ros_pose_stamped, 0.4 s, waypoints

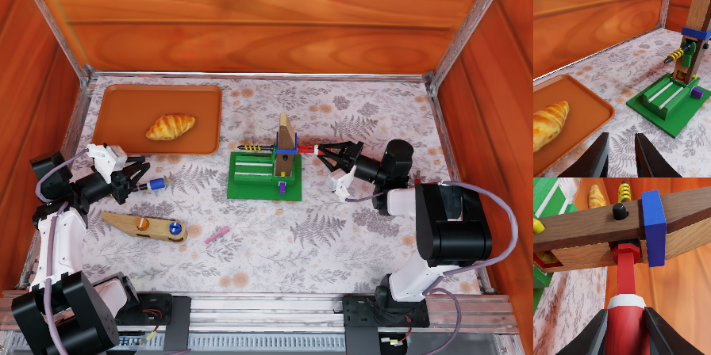R 362 -156 159, 47 87 -11, 20 2 98, 26. L 288 269 211, 65 -72 -25, -74 -67 0, 16. Camera -146 5 957, 48 -2 -88, 0 -100 3
right_pose: {position: {x: 0.3622, y: -0.1565, z: 0.1587}, orientation: {x: 0.242, y: 0.706, z: 0.657, w: 0.111}}
right_gripper: {position: 0.0262}
left_pose: {position: {x: 0.2879, y: 0.2690, z: 0.2111}, orientation: {x: 0.721, y: -0.322, z: 0.561, w: 0.247}}
left_gripper: {position: 0.0164}

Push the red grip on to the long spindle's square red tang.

right_pose: {position: {x: 0.3593, y: -0.1501, z: 0.1579}, orientation: {x: 0.254, y: 0.702, z: 0.656, w: 0.109}}
right_gripper: {position: 0.0000}
left_gripper: {position: 0.0161}
